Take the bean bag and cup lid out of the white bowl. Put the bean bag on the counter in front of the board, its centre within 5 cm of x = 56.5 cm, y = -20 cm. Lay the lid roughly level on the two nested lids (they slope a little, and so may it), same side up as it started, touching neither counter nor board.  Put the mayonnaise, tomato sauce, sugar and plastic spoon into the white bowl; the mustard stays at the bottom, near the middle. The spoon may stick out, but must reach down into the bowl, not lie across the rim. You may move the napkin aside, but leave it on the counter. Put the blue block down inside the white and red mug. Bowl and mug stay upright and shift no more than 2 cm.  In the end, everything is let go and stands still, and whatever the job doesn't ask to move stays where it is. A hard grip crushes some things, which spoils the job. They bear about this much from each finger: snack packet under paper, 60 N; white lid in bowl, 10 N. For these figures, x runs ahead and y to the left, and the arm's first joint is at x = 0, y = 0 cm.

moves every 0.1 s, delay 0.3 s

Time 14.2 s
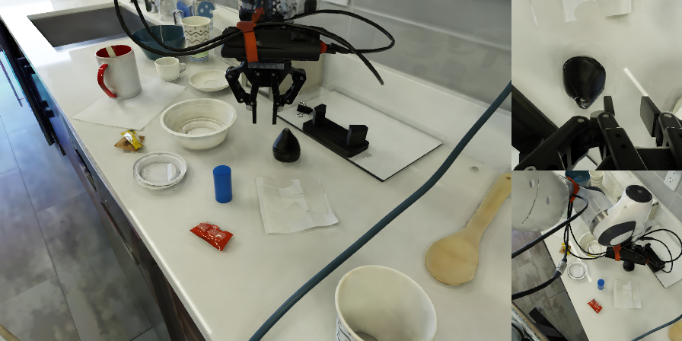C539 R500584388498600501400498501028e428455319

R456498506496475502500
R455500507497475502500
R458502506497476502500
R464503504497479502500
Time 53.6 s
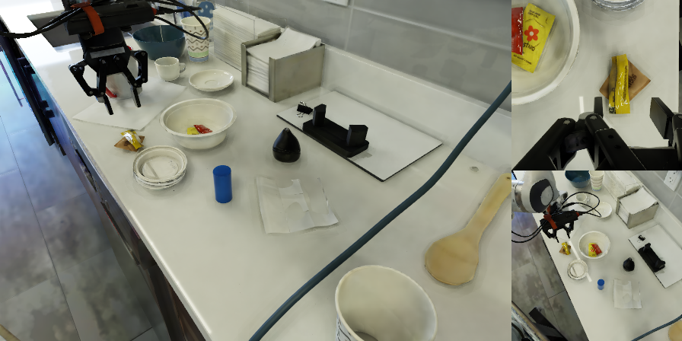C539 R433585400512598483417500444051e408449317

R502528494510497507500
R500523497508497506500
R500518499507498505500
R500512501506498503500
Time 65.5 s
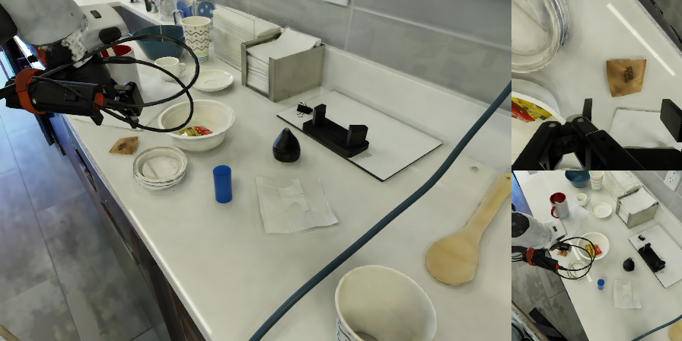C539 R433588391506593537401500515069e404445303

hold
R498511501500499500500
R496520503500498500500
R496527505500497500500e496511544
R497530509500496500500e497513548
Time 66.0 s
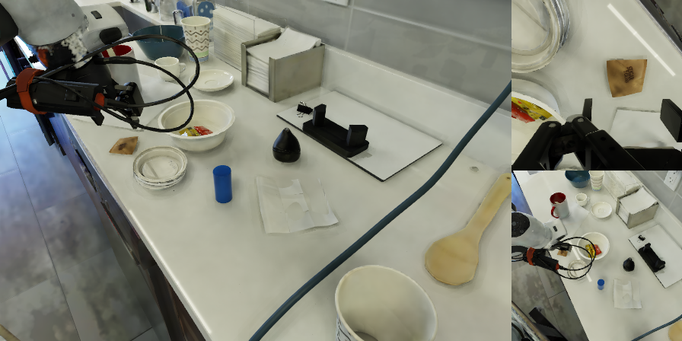C539 R433588391506593537401500516069e403445305

R498530511499496500500
R499526512500496500500
R500519511
R500514510
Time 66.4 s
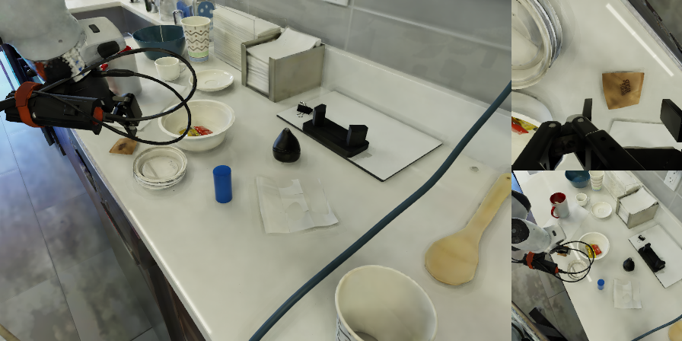C539 R431593389505593537401500514069e402447311

R500510510
R500509510
R499508509
R499507508
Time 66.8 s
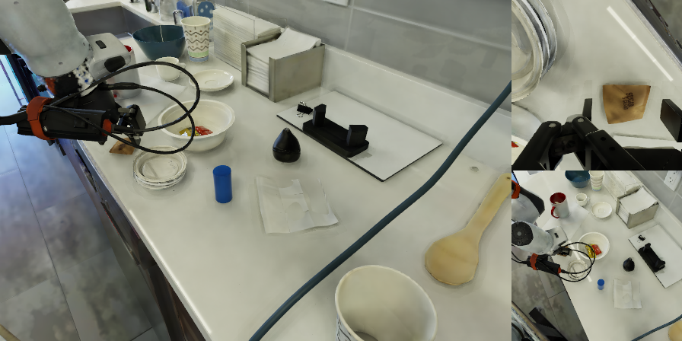C539 R431599391505593536401501512069e402450320

R499506507
R499504506
R499503505
R498502504
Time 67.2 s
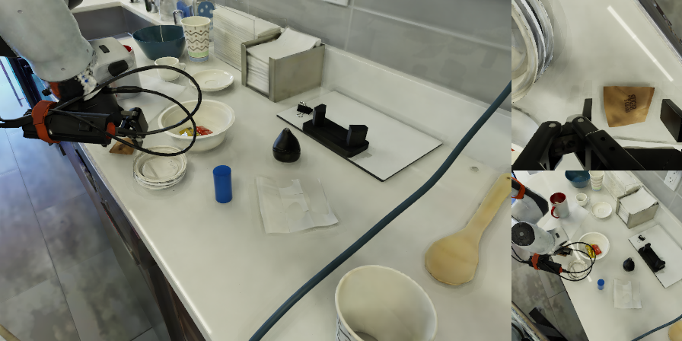C539 R431601392505593537401501512069e402451323

R498501504
R498500504
R498500504
R499500503
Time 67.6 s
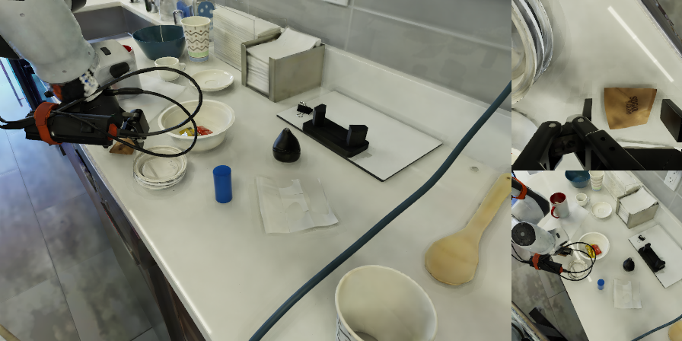C539 R432602393505593536401501511069e401452324

hold
R500500501500500501460
R500500500500500500460
R500500500500500500460
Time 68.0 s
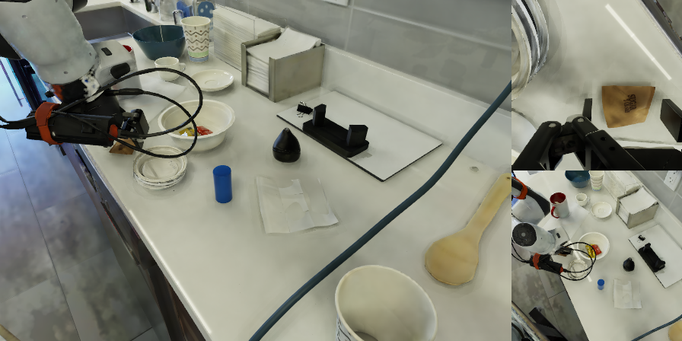C539 R431602394504593537401500511069e402452324

R500500500500500500460
R500500500500500500460
R500500499500500500460
R500500499500500500460
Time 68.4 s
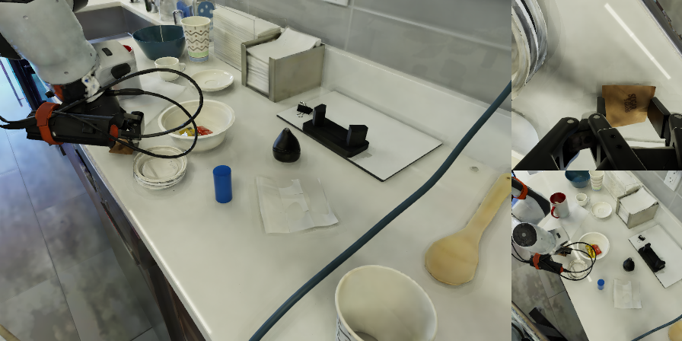C539 R431602394504593538401500511047e402452324

R500500499500500500460
hold
hold
hold
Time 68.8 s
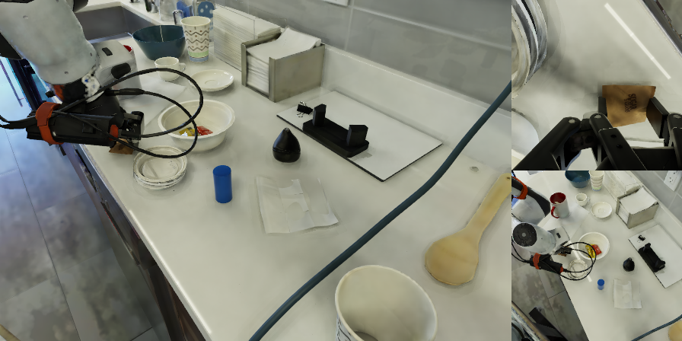C539 R431602394504593538401500511045e402452324

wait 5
R500485495
R499470491
R508454492495495499490
R514440496492490497490
R523433499489486496490e509476408
R530429500485482496490e507480413
R538435499481479496490e508484429
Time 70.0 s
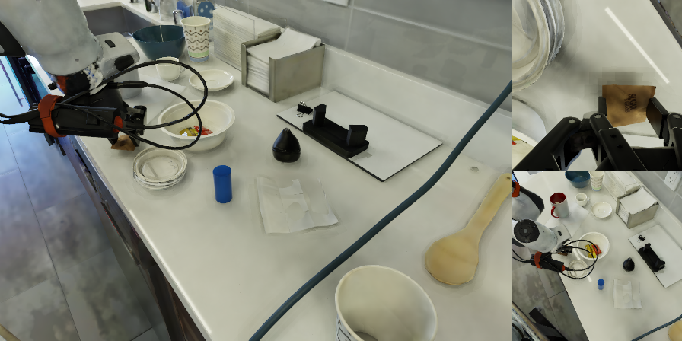C539 R433598394503593536400500508045e403450320

R548441495478478494490e508489445
R553449489477480492490e507492459
R565460487476480490490e510497480
R573471490476481490490e514502501
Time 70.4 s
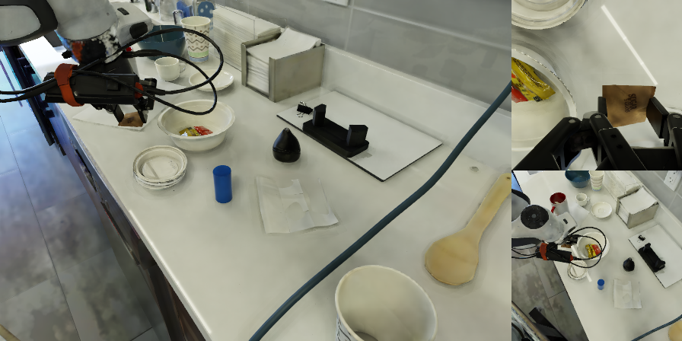C539 R437588399498594535400499497045e406447310

R569482495480485491490
R560498505484487494490
R547514513486487497490
R536521516488487499490
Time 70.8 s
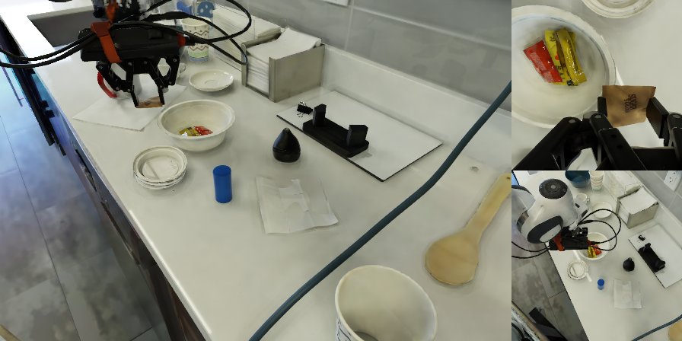C539 R451579397497598517403502477045e409446304

R527529516491491499490
R521531513494494498490
R514529510496496498490
R511524509497497498490
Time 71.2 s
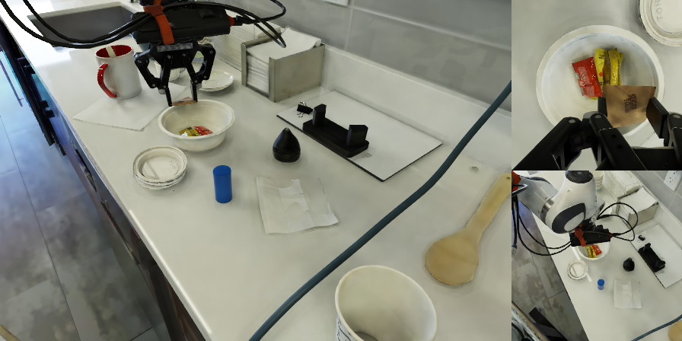C539 R463579397498600506406501466045e413447310

R510518510499498498490
R509513510500498498490
R508508510
R506507510
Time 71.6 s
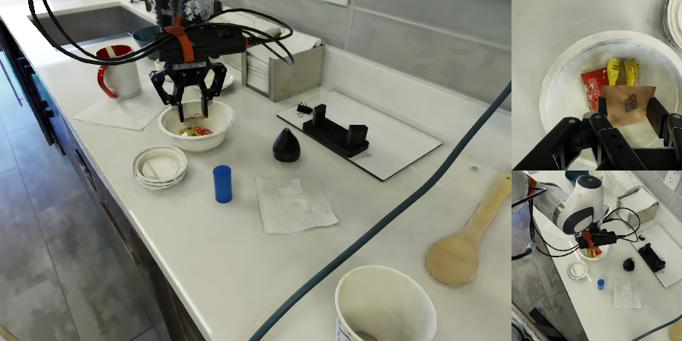C539 R468589398497600500408497461045e417452320

R504507510
R503508510
R502508510
R502507510
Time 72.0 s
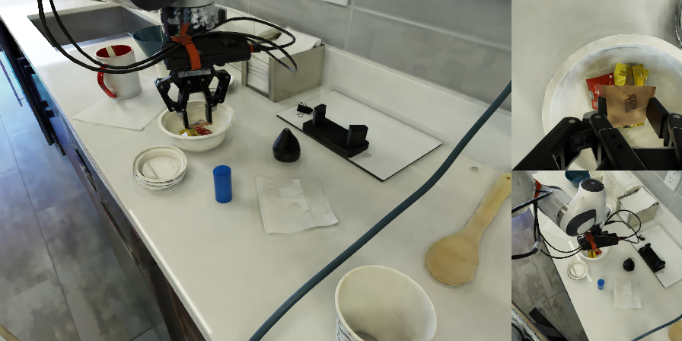C539 R469592398498600499408497460045e419453323

R501506510
R501504510
R501502511
R501500511
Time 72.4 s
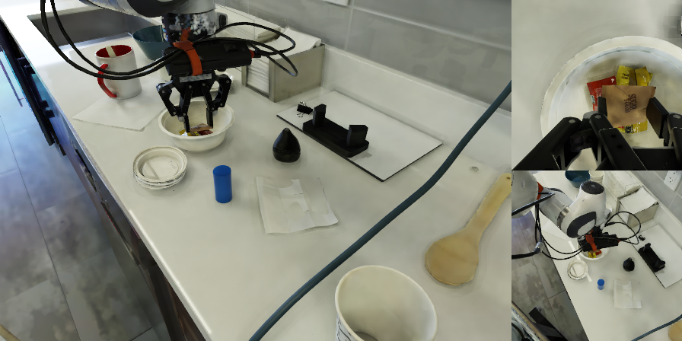C539 R469594398498600498408497460045e419454324

R501500511
R501500511502500498514
R500500510502500498510
R500500509501500499510
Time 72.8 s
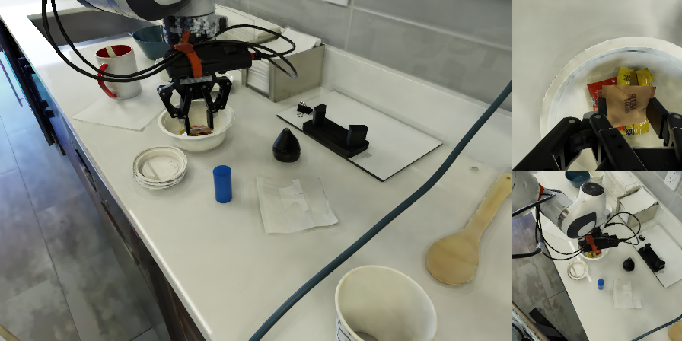C539 R470595398498600498408497460045e420455324

R499500506
R500500503
hold
hold
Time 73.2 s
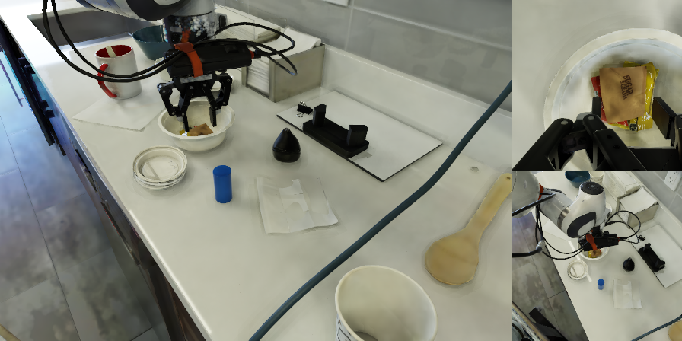C539 R470595400499600500409499459054e420455325

hold
hold
hold
hold
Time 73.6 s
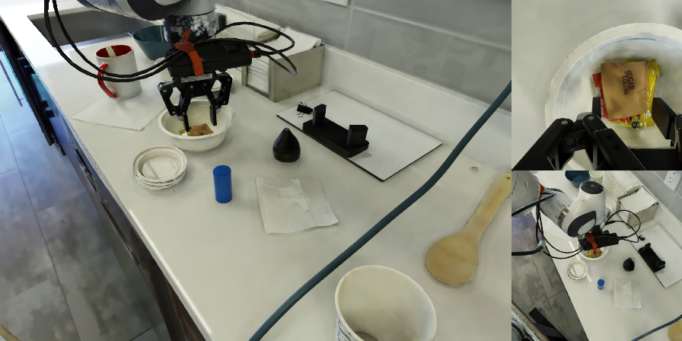C539 R470595401499600500409499459054e420455325

hold
hold
hold
hold
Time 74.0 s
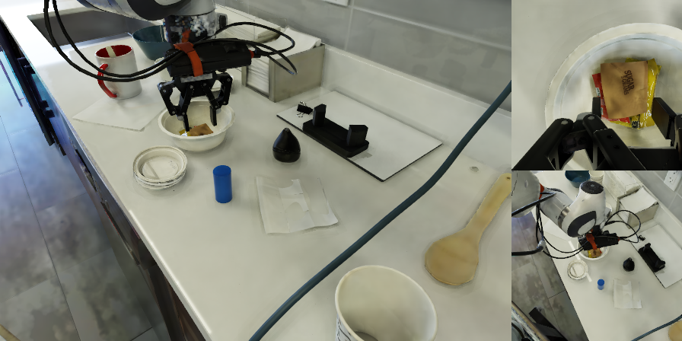C539 R470595401499600500408499460054e420455325

R495477503
R491454507
R480448514500501500488
R470449518500503500488
R462458520500504500490
R468473514499503500500
R469479514498503501500
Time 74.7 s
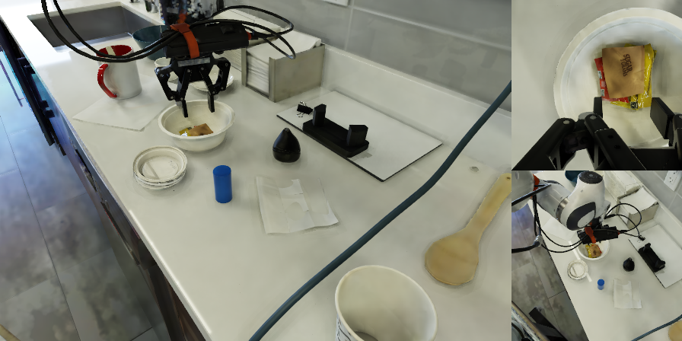C539 R468587405500600501408500461047e418453323

R469482516498504501500
R467480520498504501500
R472482516498503500500
R471481517498503500500
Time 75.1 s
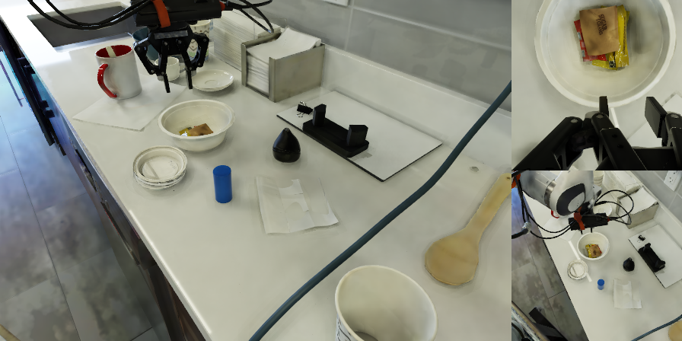C539 R458578412500600502406500465042e414451319

R470481518498504500500
R467479521498504500500
R472482517498503500500
R471482518498503500500
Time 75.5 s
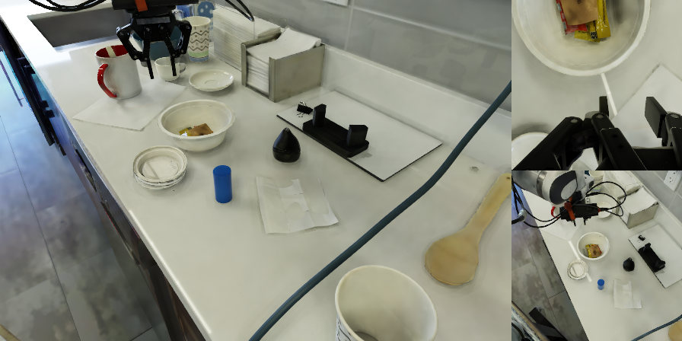C539 R449574419500600502405500469042e412451320

R471483520498504500500
R468482523497504500500
R474486519497503500500
R473490522497503500500
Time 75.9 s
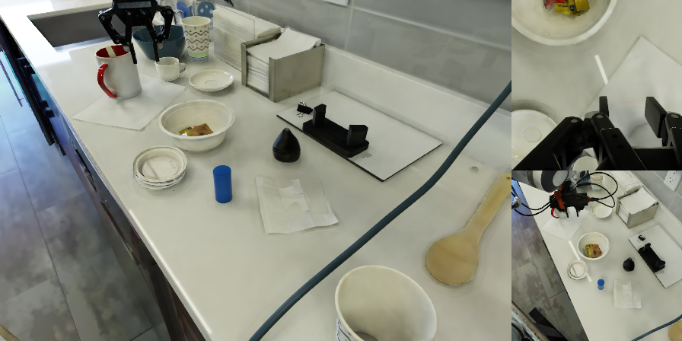C539 R440569425499600502404500472042e409451321

R472493524497503500500
R469494526497504500500
R473495523498503499500
R475497521498503499500
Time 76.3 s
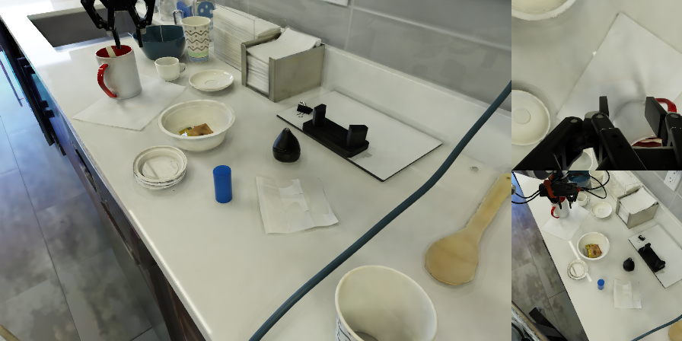C539 R431564432499600502403500476042e408451323

R479499518497502499500
R482500516497502500500
R485500514497502500500
R488501511497502500500
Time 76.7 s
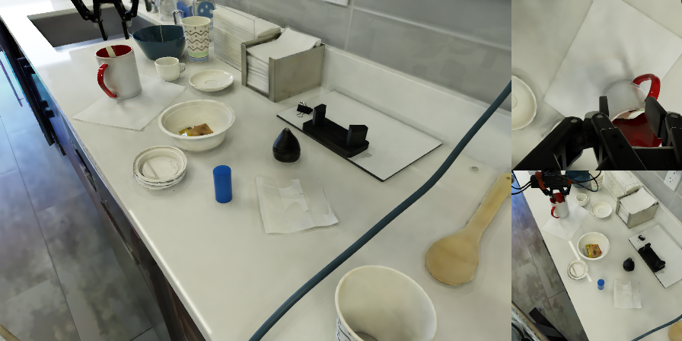C539 R422562439499600502402500480042e406453327

R490500509
R490500507
R491500506
R491500506
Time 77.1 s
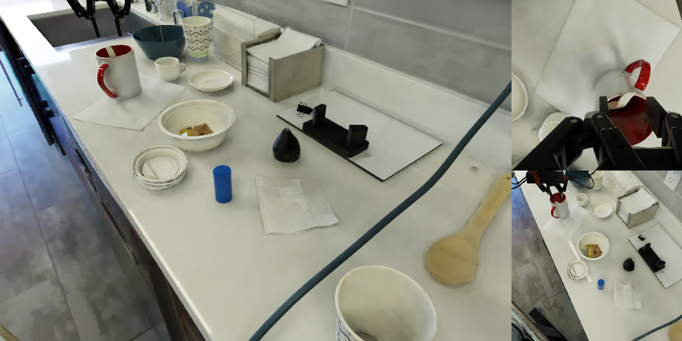C539 R418562443499600502402499482042e405455329

R491500505498501499500
R493500504
R495500502
R497500500
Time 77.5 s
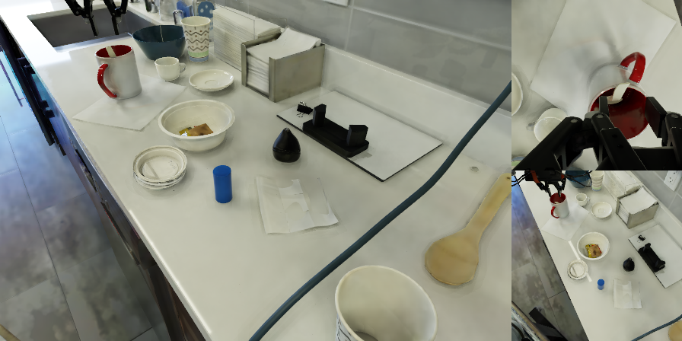C539 R415562446499600502401499483042e405456331

hold
R499500498
hold
hold
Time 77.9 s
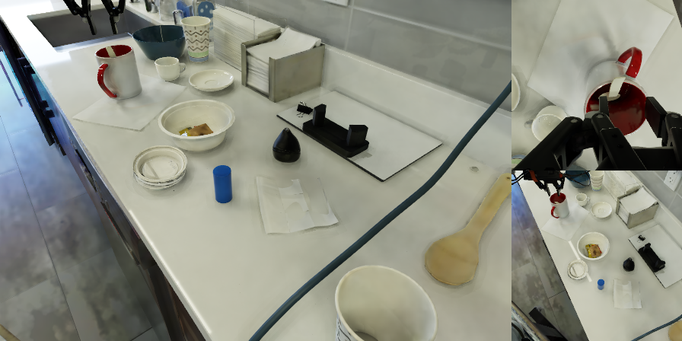C539 R414562447499600502401499484042e404456332

hold
hold
hold
hold
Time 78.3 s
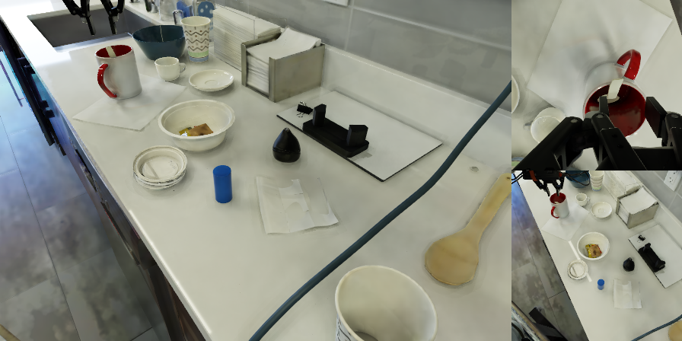C539 R413562446500600500401500484042e404457333

hold
R502509496
R503516493
R503521490
R502522490
R502519492
R501515494502500500500
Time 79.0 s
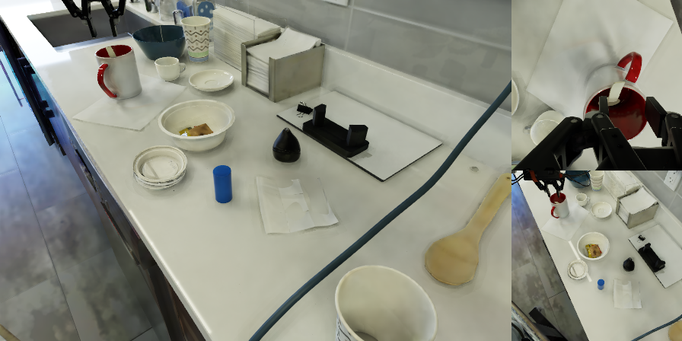C539 R414564445500600499401500484042e404457333

R501512496
R501511497
R501511499
R501511499
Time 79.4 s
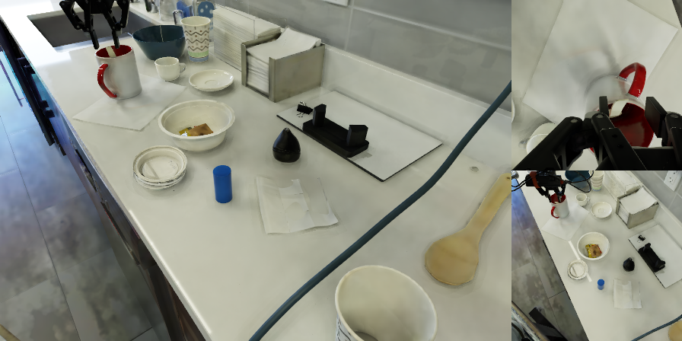C539 R414569443500600497401499484042e405458334

R500510499
R500508499
R500506499
R500504500
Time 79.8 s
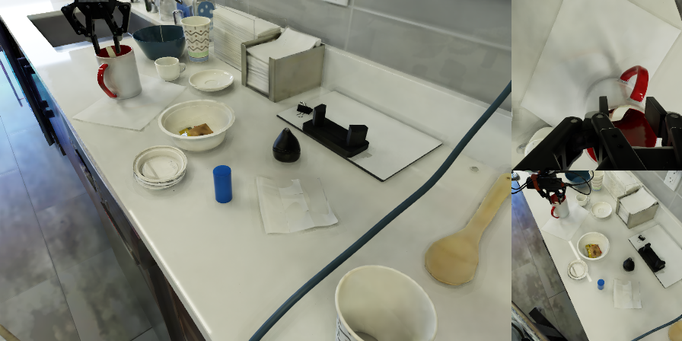C539 R414572443500600497401499484042e405458335

R500503500
R500502499
R500501498
R500499498
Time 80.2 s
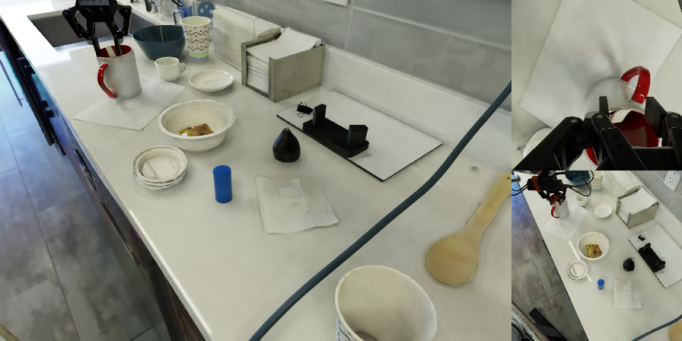C539 R414573443500600498401500484042e405458335

R500498498501500500460
R500497498501500500460
R500496498500500500461
R500497498500500500471
